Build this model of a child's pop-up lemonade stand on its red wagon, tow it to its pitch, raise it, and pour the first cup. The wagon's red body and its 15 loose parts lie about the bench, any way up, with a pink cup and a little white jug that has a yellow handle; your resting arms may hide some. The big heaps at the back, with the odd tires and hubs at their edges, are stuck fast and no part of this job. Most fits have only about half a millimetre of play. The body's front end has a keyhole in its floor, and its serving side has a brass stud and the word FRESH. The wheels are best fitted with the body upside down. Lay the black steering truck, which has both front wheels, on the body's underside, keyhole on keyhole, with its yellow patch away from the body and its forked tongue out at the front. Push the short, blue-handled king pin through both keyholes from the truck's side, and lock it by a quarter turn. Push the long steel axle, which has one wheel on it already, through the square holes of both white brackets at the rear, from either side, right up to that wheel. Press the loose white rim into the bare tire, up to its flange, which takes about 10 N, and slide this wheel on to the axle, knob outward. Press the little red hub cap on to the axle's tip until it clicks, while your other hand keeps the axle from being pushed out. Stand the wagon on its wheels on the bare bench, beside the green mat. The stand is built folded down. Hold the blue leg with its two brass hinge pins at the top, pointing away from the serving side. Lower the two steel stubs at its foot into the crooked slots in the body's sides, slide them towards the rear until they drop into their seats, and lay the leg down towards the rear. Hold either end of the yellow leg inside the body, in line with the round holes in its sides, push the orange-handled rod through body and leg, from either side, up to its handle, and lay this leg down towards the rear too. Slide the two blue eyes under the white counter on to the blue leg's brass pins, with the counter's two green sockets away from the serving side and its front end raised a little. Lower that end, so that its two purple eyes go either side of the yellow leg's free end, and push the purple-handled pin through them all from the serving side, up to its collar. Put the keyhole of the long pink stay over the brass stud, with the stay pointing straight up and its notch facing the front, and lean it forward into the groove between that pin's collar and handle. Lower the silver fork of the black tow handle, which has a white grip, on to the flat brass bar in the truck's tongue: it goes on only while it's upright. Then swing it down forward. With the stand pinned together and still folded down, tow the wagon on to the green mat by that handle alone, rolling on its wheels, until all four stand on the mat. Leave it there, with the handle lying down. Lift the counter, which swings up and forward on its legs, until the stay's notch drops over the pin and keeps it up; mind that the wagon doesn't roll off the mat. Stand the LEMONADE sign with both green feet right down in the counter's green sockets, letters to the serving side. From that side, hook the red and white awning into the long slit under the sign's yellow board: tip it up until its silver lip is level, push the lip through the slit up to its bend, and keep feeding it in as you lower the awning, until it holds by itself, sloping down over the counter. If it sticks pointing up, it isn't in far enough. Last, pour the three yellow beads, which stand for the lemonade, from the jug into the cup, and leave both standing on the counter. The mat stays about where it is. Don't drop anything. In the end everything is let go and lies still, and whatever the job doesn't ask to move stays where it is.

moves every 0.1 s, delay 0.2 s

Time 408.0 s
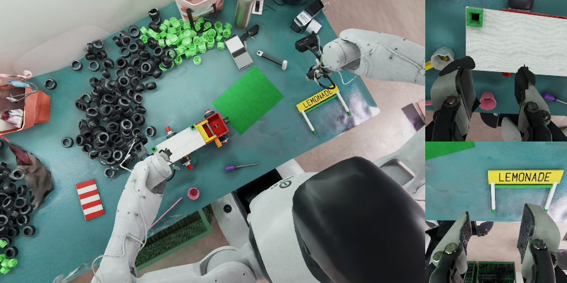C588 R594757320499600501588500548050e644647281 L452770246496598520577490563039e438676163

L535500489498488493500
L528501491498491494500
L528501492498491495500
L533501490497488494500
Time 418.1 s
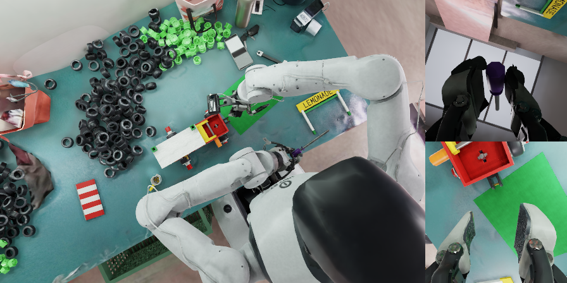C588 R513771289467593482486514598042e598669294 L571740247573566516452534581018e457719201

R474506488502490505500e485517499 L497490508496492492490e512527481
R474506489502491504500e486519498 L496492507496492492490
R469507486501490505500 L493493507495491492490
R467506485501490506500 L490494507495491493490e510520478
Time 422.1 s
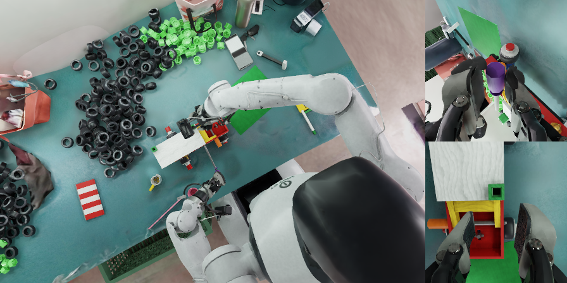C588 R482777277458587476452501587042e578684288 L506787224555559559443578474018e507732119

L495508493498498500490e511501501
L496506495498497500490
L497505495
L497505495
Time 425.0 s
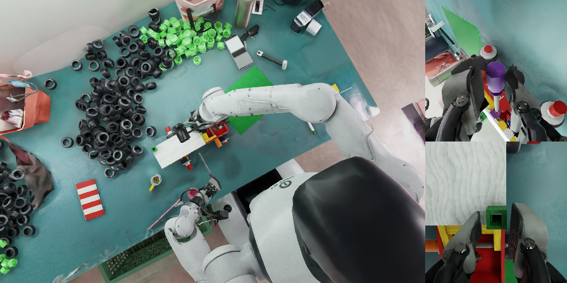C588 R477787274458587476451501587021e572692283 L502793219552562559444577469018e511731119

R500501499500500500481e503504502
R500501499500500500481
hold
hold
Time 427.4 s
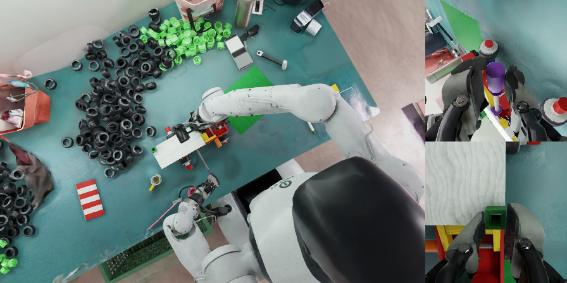C588 R477787274458588476450500587021e572693283 L501792223552562559445577467018e509734121

L498500503
L498500504
L498500504
L498500504
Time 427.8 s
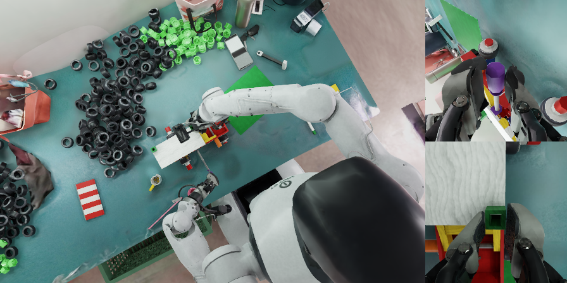C588 R477787274458588476451500587021e572693283 L500792224552562559446577467018e509735122

L497499504
L497499504
L498499504
L497499504
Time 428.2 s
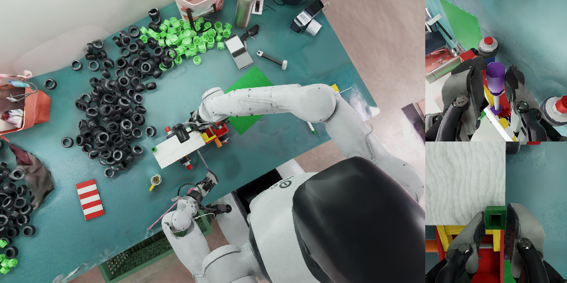C588 R477787274458588476451500587021e572693283 L500792225552562559445577467018e508735123

L497499505
L496499507
L500500500500500500490
L500500500
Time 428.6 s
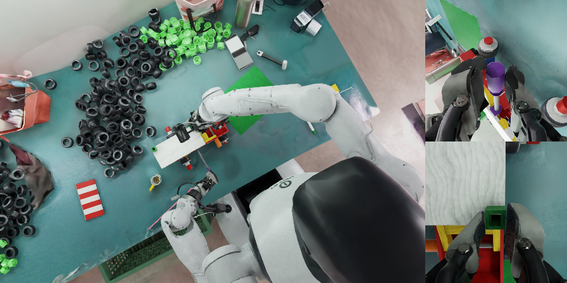C588 R477787274458588476451500587021e572693283 L499792226552562558446577467018e507736124

hold
hold
hold
hold
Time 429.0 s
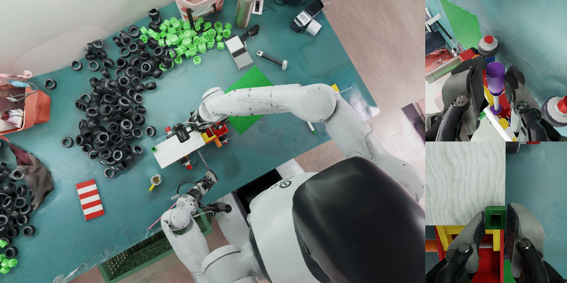C588 R477787274458588476451500587021e572693283 L499792226552562558446577467018e507736124

R500499499
R500498499 L500499500
R500498499
R500498499
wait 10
L499500502
L498500503
L498500504
L498500504
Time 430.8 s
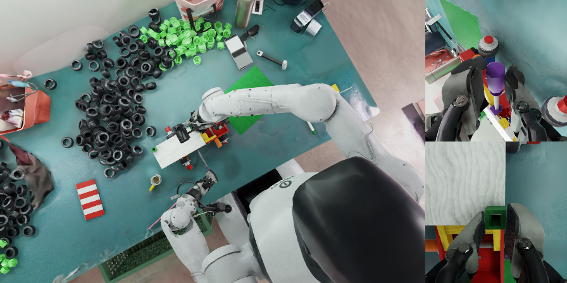C588 R477787274458588476451500587021e573693283 L499792226552562558445577467018e506736124

L497500505
L497500505
L497500505
L498501505
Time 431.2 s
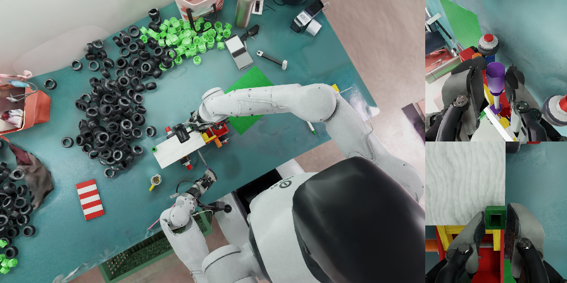C588 R477787274458588476451500587021e573693283 L498792228552562558445577467018e505737125

L497501506
L496501506
L498501504
L498501504
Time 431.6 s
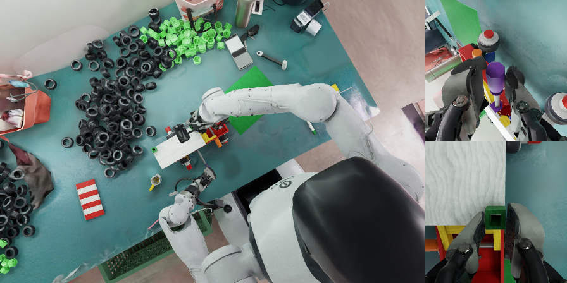C588 R477787274458588476451500587021e573693283 L497792230552562558445577467018e504738127

L497501505
L497501505
L497501506
L497501506
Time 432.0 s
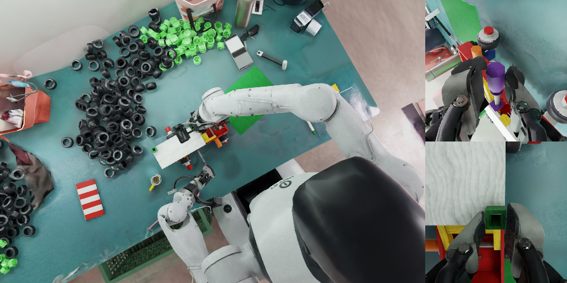C588 R477787274458588476451500587021e573693283 L496792232552562558445577467018e503739128

L497501506
L497501506
L497501506
L497501505
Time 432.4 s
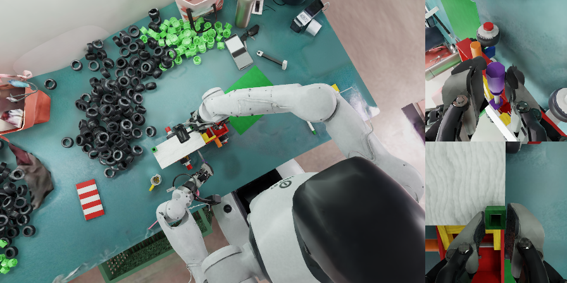C588 R477787274458588476450500587021e573693283 L495792234552562558445577467018e502740130

L497501506
L497501507
L497501506
L497501505
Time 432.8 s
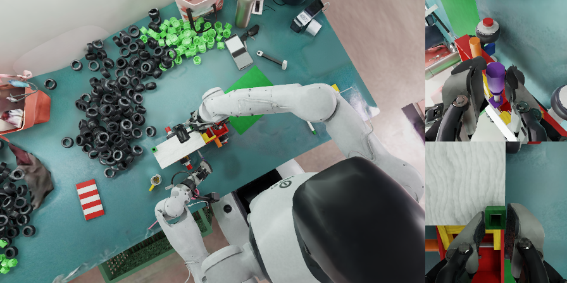C588 R477787274458588476450500587021e573693283 L493792237552562558445577467018e500742133

L497501505
L498501504
hold
hold
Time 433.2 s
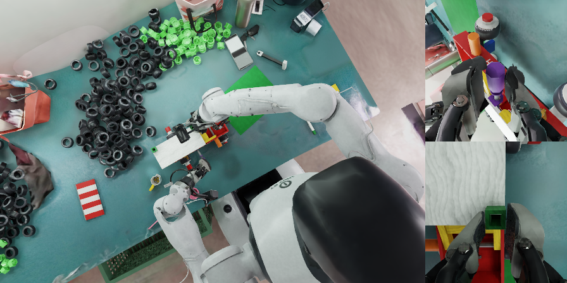C588 R477787274458588476450500587021e573693283 L492792239552562558445577467018e499742134

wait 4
L501502500502499501490
L500503502503498502490
L501502501
hold
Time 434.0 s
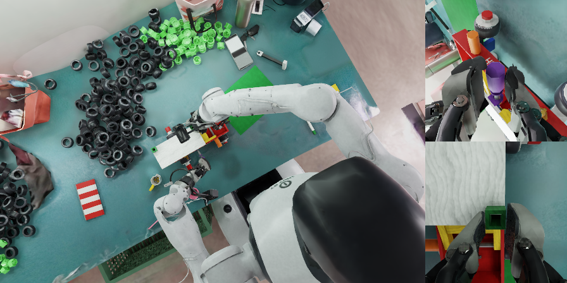C588 R477787274458588476450500587021e573693283 L492793239550561561445577468018e499743134

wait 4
L500501500
L499501501501500500490
L498501503
L498501504
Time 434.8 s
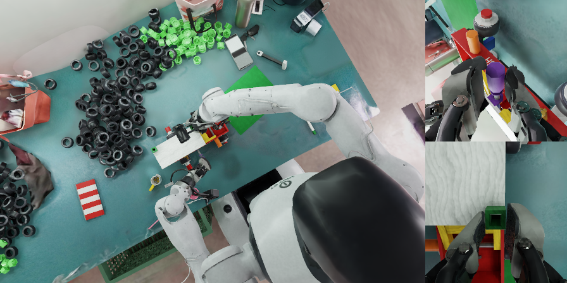C588 R477787274458588476451500587021e573693283 L492793239550561561444577468018e500743134

L498500504
L498500504
L498500504
L498500504
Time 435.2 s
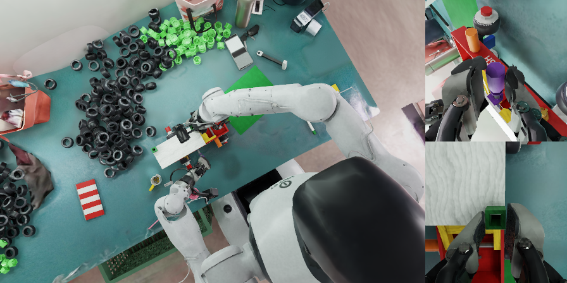C588 R477787274458588476451500587021e573693283 L492793241550561562445577469018e500743135

L498500504
L497500504
L497500504
L497500504
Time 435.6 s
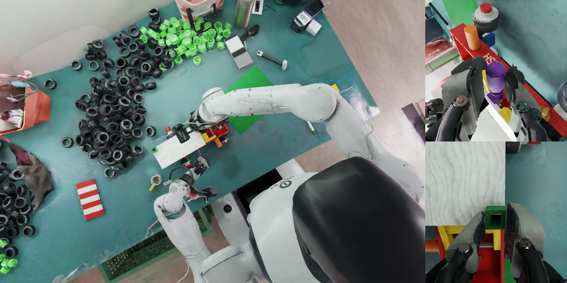C588 R477787274458588476451500587021e573693283 L491793242550561561445577469018e499744136

L498500504
L498500504
L497500504
L497500505
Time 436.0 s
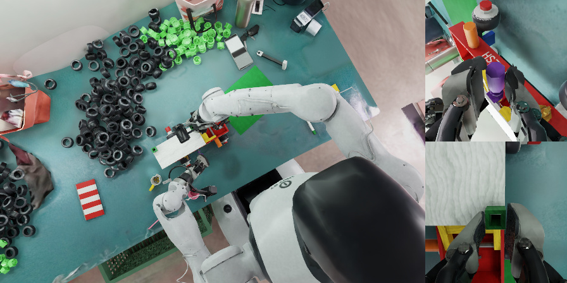C588 R477787274458588476451500587021e573693283 L490793243550561561445577469018e498744137

L497500505
L497500504
L497500505
L497500505
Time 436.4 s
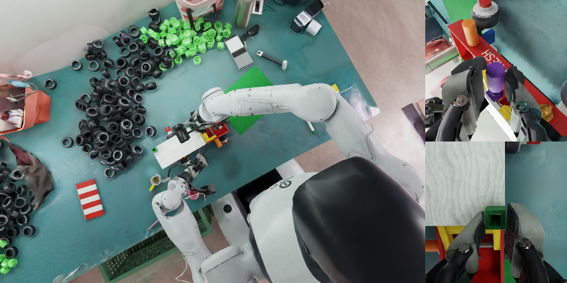C588 R477787274458588476451500587021e573693283 L490793244550561561445577469018e498745139

L497499505
L497499505
L498500503
L498500502
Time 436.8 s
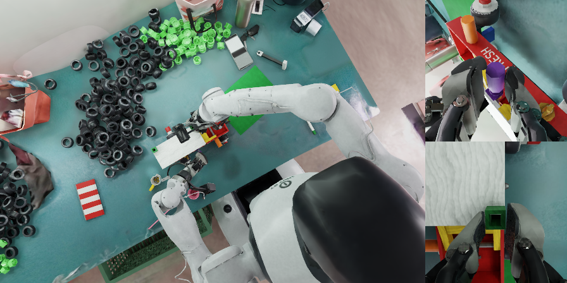C588 R477787274458588476451500587021e573693283 L489793246550561561445577468018e497745140

L498499502
L498499502
L498499502
L498499502
L498499502
L498499502
L498499502501499501514
L498499502501499501512
L499499502501499500509
hold
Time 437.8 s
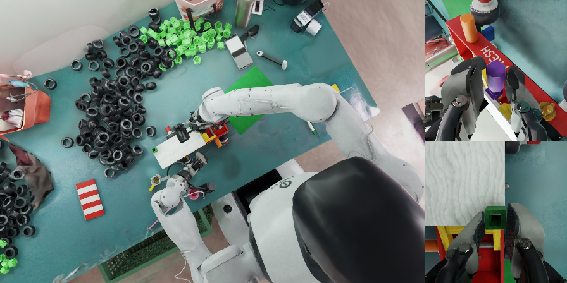C588 R477787274458588476451500587021e573693283 L488793246550561562444577469027e497745140

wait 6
R500500501500500500514
R500500501500500500514
R500500501500500500511
hold
